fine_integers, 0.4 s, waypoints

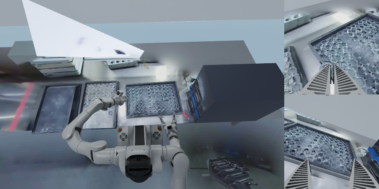R 350 -256 160, 91 1 -42, 15 -94 31, 119. L 565 112 132, 53 -39 -75, -60 -80 -1, 7. Camera -119 -18 1401, 49 -2 -87, -5 -100 0
35037,-25645,16032,24644,4451,15879,11905,56521,11199,13190,26134,-8654,9890,666

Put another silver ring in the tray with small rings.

35037,-25645,16033,24644,4451,15880,11905,50791,22081,11214,26368,-8293,9850,0
